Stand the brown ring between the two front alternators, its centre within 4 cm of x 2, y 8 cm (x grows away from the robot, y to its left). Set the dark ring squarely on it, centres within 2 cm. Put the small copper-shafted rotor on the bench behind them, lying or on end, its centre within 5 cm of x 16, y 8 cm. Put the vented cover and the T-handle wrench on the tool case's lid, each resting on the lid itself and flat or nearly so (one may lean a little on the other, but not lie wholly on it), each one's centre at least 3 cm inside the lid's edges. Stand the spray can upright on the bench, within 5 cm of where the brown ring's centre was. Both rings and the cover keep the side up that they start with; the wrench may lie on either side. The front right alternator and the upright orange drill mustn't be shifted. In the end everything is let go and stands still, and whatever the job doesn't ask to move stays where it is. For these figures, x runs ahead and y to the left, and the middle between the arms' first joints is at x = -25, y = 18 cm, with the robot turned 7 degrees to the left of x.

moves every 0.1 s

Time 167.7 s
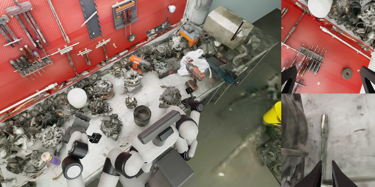C559 R582799413454576547586525544014e566767312 L424697329454562563452542423090e452725234

R495500496e505498494
R498500497
hold
hold
hold
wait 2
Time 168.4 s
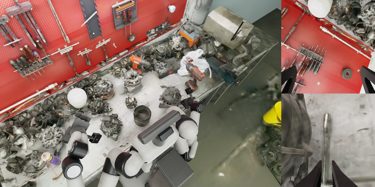C559 R581799412454575547586525544014e567767311 L424697329454562563452542423090e452725234

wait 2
R497508498498500503500
R495517497496501505500
R494520496495502506500
R495516497496502505500
R497511499498502503500
R498509500
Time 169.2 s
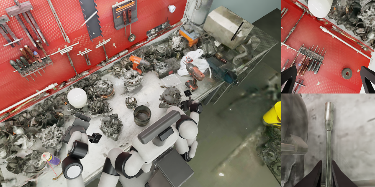C559 R579805410450575543585533541014e567767311 L424697329454562563452542423090e452725234

R499506500
R499505500
R501504502
R504503504
R507502508502498497500
